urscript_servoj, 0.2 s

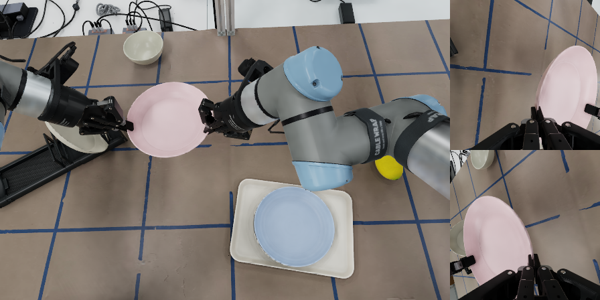R joints 106 -81 113 -145 -62 41, 491 40 218, 20 55 -81, -27 -76 -59, 4. L joints -72 -90 -115 -71 53 10, 504 227 219, 11 -59 -80, 14 -79 60, 4. Camera 173 -15 785, 42 3 -91, -2 -100 -4
servoj([1.8557, -1.4168, 1.9726, -2.5350, -1.0817, 0.7207]) # right
rq_move(243) # right
servoj([-1.2556, -1.5743, -2.0021, -1.2458, 0.9264, 0.1720]) # left
rq_move(244) # left

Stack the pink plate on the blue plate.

rq_move(254) # right
servoj([-1.2472, -1.5674, -1.9849, -1.2826, 0.9290, 0.1822]) # left
rq_move(192) # left
